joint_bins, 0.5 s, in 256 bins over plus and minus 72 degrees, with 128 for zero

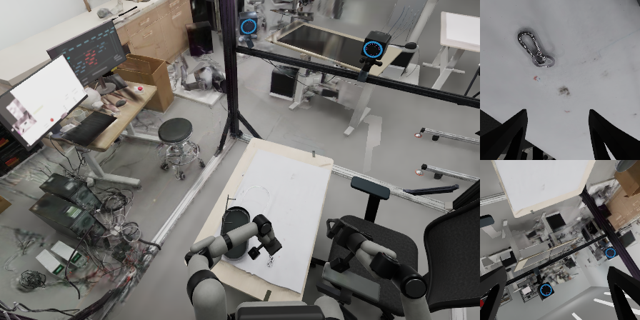R joints 52 67 127 -140 23 -44 -76, 282 -252 501, 79 12 -60, 23 85 47, 89. L joints -40 14 -62 -91 -116 -74 -22, 380 -58 104, 10 -16 -98, 83 56 -1, 55. Camera -89 72 1293, 65 1 -76, -2 -100 -2

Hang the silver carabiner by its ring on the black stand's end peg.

128 128 128 128 128 128 128 253 119 123 114 137 127 133 136 155
